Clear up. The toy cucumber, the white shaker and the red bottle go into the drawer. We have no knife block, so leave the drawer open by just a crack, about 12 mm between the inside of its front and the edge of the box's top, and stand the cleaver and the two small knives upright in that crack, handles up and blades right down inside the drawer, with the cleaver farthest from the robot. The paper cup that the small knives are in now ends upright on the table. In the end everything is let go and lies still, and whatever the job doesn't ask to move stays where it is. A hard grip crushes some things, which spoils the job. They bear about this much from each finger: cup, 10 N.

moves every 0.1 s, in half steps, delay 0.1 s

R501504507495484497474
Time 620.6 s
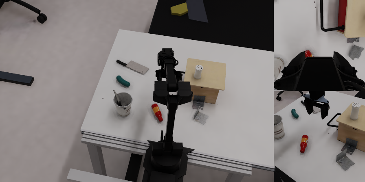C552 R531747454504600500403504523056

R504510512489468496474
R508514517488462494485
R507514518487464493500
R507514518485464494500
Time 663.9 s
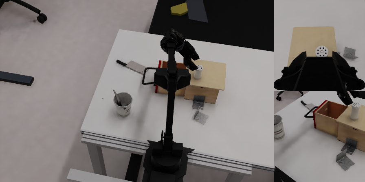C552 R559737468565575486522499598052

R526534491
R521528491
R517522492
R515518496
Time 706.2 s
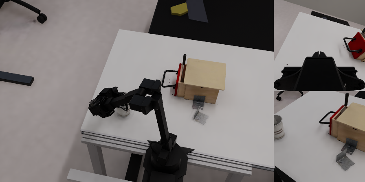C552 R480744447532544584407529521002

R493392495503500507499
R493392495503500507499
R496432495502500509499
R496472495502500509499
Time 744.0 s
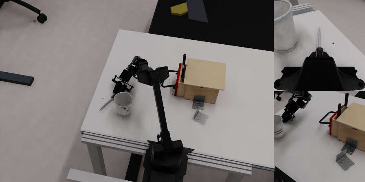C552 R476775462448557437577501437012

R498456491494502499490
R498432494
R502416499
R502440499
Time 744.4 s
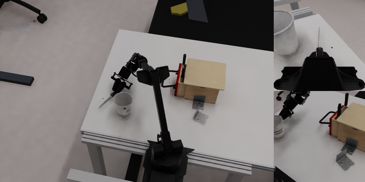C552 R476768462449558437577500437012

R502472499
R503488497
R502492496
R502494496494502502490
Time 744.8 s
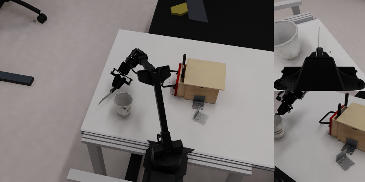C552 R476763462449559438578501437012

R502492496
R500494497
R502496499
hold
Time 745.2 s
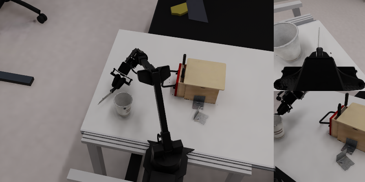C552 R475763462448558437577500437012

hold
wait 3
R511472501515498490490
R520446502529496482490
R526422507539494479490
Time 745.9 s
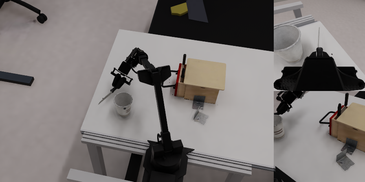C552 R477760461451561438578500437012

R526416507542494479490
R529412504542494479490
R529408504540492480490
R532420505540492480490
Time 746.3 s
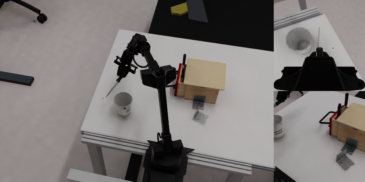C552 R483743462463581455581503441012

R536432507540492480490
R548438505540492480490
R555444507542494479490
R565454507540494480490
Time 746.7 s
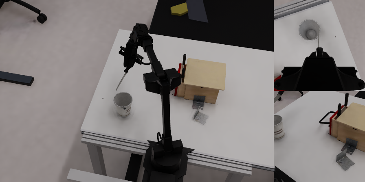C552 R491731462479595476584505446012

R568462504539494479490
R579472505539496479490
R581480504536494481490
R557488503524498485490
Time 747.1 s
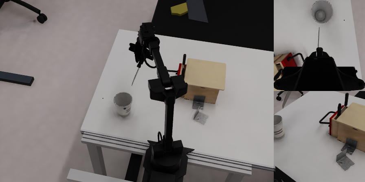C552 R504725462493600500588506452012

R559492503523500487490
R572498506530496483490
R564496502524498485490
R567494500524498485490
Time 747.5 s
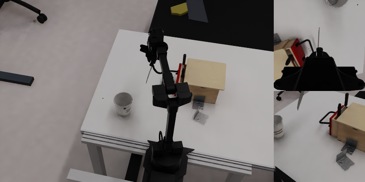C552 R515725462502599517589506455012

R575496504529496482490
R565496501523500484490
R565496501521500485490
R567498503526496484490
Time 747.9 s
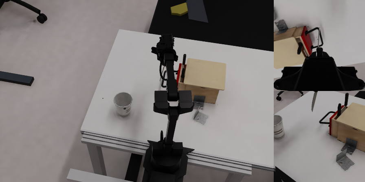C552 R526725463510594532591505459012

R567500500523498484490
R546496499514500489490
R537496501511500491490
R535498502514498491490
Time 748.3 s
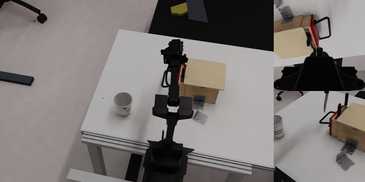C552 R535725463515589544592504461012

R536500499511500491490
R528498500509500492490
R524498501509498492490
R524498501508498494490
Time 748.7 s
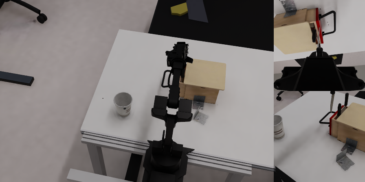C552 R540725463518585550592503462012

R524498501508500494490
R523498502509500495490
R518498501508498494490
R511498501505500496490
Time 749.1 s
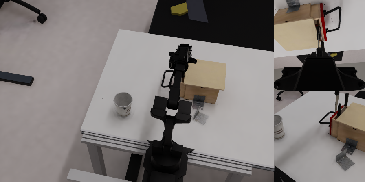C552 R543725463520582554593501463012

R507496502
R505496503
R505496503
R505496503
R504496502
R504498502
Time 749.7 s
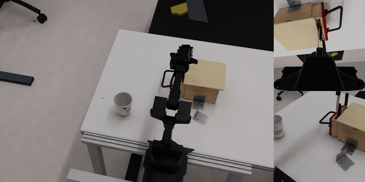C552 R544726463521581554593501462012

hold
hold
hold
R501506502
R501512502497498497490
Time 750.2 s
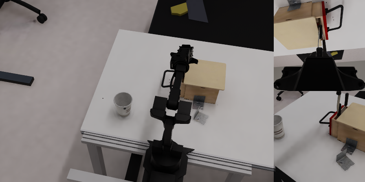C552 R544725463521581555593501463012

R500522500497500500490
R499530498
R500536497
R500540497
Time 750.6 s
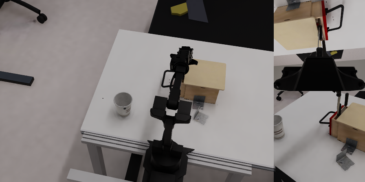C552 R544728464521580556593501463012

R500552497
R500560497497502503490
R501544494495504504490
R501540494
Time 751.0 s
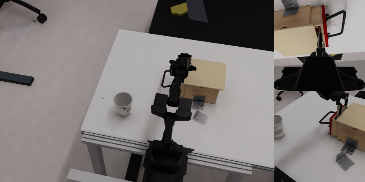C552 R544736463521580556593502463012

R500538497
R499542496
R497532497
R497528497
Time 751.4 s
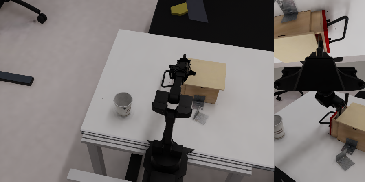C552 R544742463521580556593502463012

R499524498
R497524497
R497524497497500503490
R497524497
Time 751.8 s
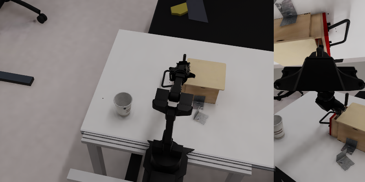C552 R545745463521580556593502462012

R500524497
R499520496
R499512496
R500508497
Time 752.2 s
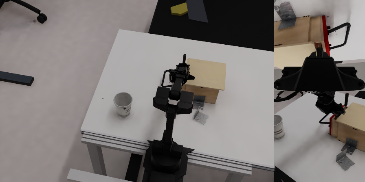C552 R544748463520581556593502463012

R499506498
R499506498
R500508497
R500506497
hold
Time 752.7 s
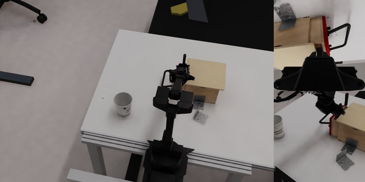C552 R544749463520581555593502463012

hold
hold
R500500500500500500514
R498500501500500500511
R500500500500500500508
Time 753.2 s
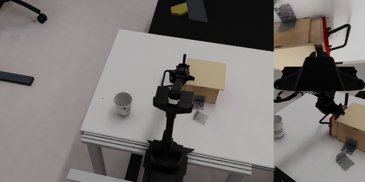C552 R544749463520581555593502462018

hold
hold
hold
R490466478
R478432454500496500500
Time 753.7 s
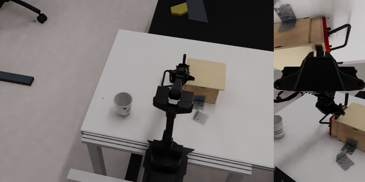C552 R544749462520582554593502462022

R472408440503496500534
R475402438506498501534
R481440461506498501521
R490472488507498499500
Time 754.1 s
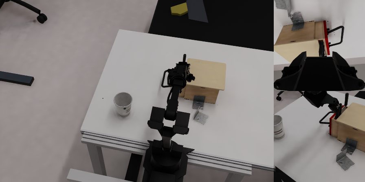C552 R541734451521582554592501462053

R493494498
R493498498
R493498498
R495498497
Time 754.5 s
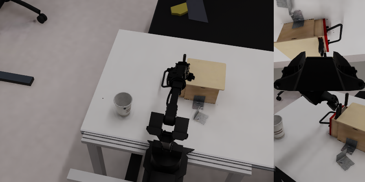C552 R541732451521581555593502462055

R496498498
hold
hold
hold
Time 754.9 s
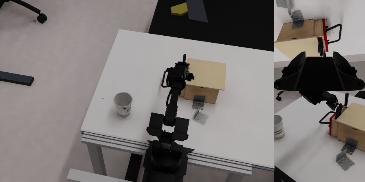C552 R541732451521581555593502463055

hold
hold
hold
hold
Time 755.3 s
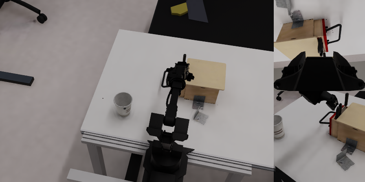C552 R540732450520581555593502463055

hold
hold
hold
hold
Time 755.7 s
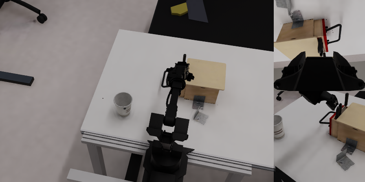C552 R540732450520581555593502463055

hold
hold
hold
hold
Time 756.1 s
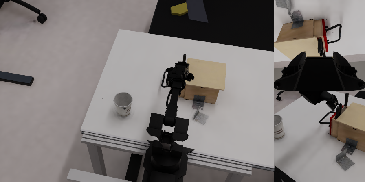C552 R540732450520581555593502463055

done
